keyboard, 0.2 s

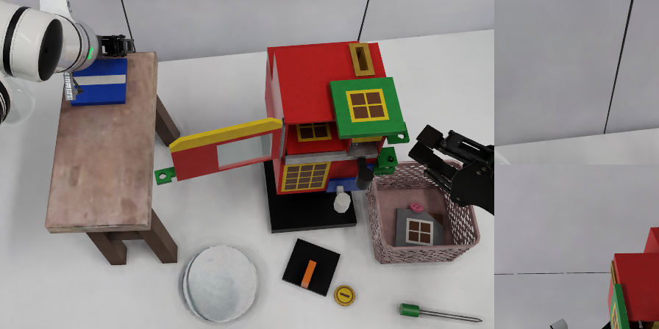R 189 527 298, -77 1 64, 1 100 0, 29. L -199 620 505, -3 78 62, 100 0 5, 23. Camera 834, 0 88 47, 100 0 0

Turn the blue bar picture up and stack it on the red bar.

L> a1 f2 s3
